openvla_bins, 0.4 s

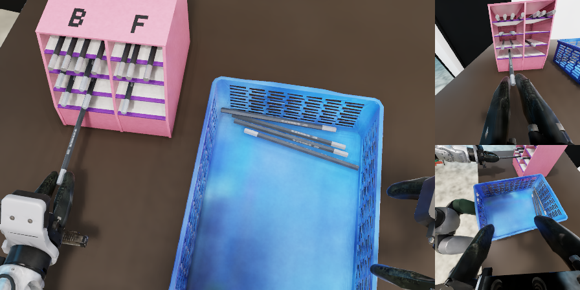R 180 88 563, -64 1 77, 31 -91 27, 71. L -206 47 713, 15 -78 61, 99 13 -6, 7. Camera 730, 0 -45 -89

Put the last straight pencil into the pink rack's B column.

128 128 128 128 128 128 255 134 94 147 125 128 128 0
